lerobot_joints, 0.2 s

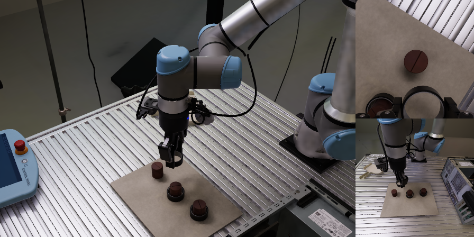R joints 53 -87 126 -130 -90 -157, 423 -156 88, 0 0 -100, -87 -49 0, 47. Camera 931 535 891, -47 -63 -62, -80 60 0
{"j1.pos": 52.7, "j2.pos": -87.1, "j3.pos": 125.8, "j4.pos": -130.1, "j5.pos": -90.3, "j6.pos": -157.4, "grip.pos": 57}

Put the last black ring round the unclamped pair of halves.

{"j1.pos": 52.2, "j2.pos": -85.0, "j3.pos": 124.0, "j4.pos": -130.5, "j5.pos": -90.3, "j6.pos": -158.0, "grip.pos": 9}
